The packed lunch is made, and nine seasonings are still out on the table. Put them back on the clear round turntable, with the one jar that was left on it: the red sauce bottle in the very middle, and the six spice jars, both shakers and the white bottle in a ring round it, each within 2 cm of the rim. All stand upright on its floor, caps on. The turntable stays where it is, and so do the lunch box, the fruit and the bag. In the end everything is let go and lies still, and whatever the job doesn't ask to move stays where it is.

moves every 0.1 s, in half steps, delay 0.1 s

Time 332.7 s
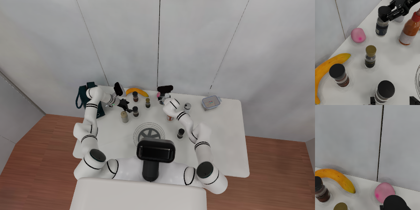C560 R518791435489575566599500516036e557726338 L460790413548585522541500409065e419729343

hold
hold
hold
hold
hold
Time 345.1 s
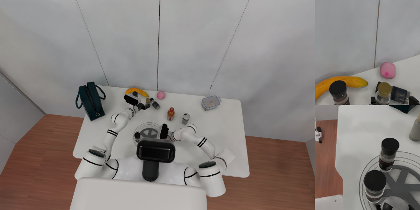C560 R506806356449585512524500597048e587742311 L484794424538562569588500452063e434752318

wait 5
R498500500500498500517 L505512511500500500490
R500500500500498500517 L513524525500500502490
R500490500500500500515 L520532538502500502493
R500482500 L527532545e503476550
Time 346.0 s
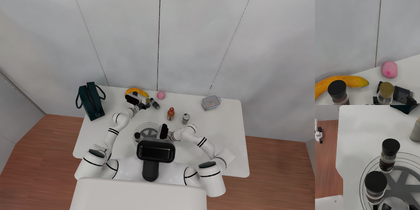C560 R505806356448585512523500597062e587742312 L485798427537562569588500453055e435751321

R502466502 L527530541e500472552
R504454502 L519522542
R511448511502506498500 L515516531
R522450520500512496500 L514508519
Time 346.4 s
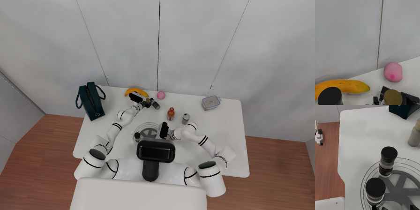C560 R505799356448585513525501597063e588740314 L490805435537562569588501453054e436746330

R538464538500522496500 L507502509
R550474551499532494500 L502500504e489490513
R561486560499538492500 L500500502500500500460e485490512
R563490563499540494500 L496500504500500500460
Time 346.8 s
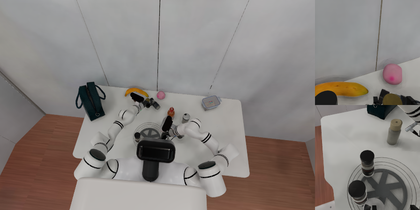C560 R511792363452586519539501592063e590737316 L492806436537561569588500453054e437745333

R565496563497542494500e496502502 L498496502500500500460
R563498562497542494500e491502507 L502494500500500500471
R550498553497536494500 L502478500500500500471
R543496546498528496500 L500466498500500500471
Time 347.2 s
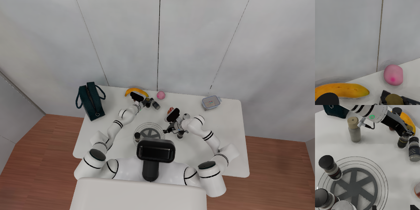C560 R525791377465588532567500574064e589736316 L491804436537562569588500452029e436744334

R532496535498520498500 L498448502e473490509
R527498525498516498500 L496444500e471486513
R515498512500508498500 L494444503
R507500505 L496452502
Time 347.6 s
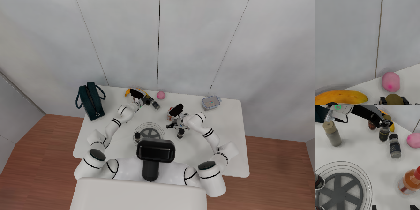C560 R530790383470589535576501565063e589735318 L491796436537562569588500453029e433743334

L498476502
L500492502
hold
hold
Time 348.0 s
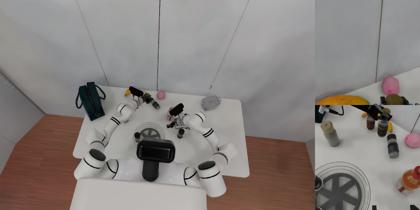C560 R531790384471589536577500564063e589735319 L491790436537561570588501452029e432741336

L526500503
L555500506
L598498509
L620498513
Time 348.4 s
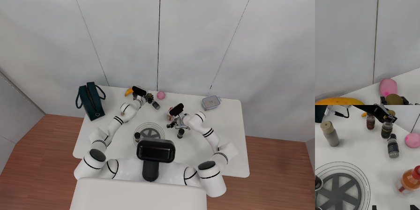C560 R531790384471589536577500564064e589735319 L497791438536562570589501454029e437740337

L618510509
L603520507
L557542502e554468516
L530548499e537476510
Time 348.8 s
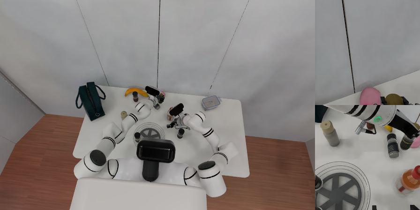C560 R531790384471589535577500564064e589735319 L514794440536562569589500454029e453735341

L502544502
L506532501
L508512499
L504500496
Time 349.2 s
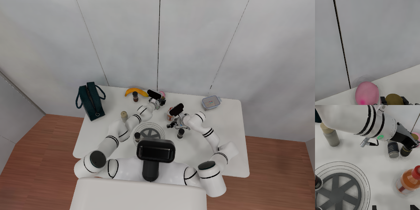C560 R531790384471589535577500564064e589735319 L517803440537562569588501453029e460731343

L493496495
L477504492
L471504489e448516502
L466506486e442514502
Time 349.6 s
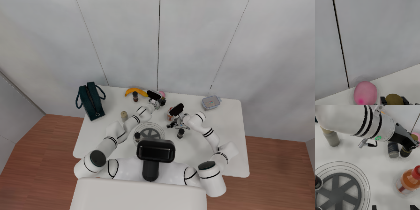C560 R531790384471589535577500564064e589735319 L517803439538561569588500452029e457734342

L458504486
L454504485
L454506481
L456508481
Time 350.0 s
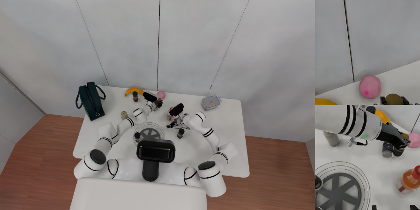C560 R531790384471589535577500564064e589735319 L511803435538561569588500452029e445738340

L460508484
L466506486
L473504489
L479504490e474498499
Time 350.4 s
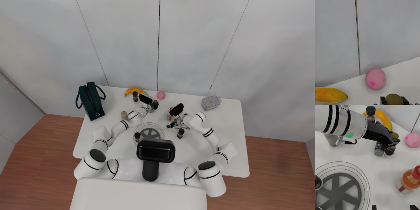C560 R531790384471589535577500564064e589735319 L504803431538561570588500452029e438741338

L487502495e482494504
L494500501
hold
hold
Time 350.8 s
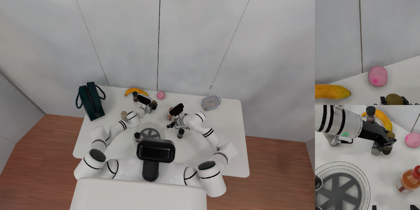C560 R531790384471589535577500564064e589735319 L502804431537561570588501453029e435740338

hold
L494500497500498498490
L487500493
L471502489
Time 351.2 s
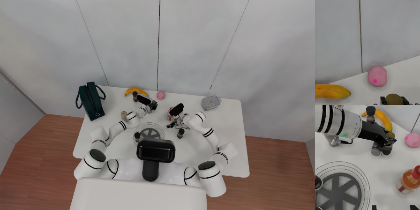C560 R531790384471589535577500564064e589735319 L502803430537561570588500453029e434741337

L458502484
L448504482
L443506480
L442506482
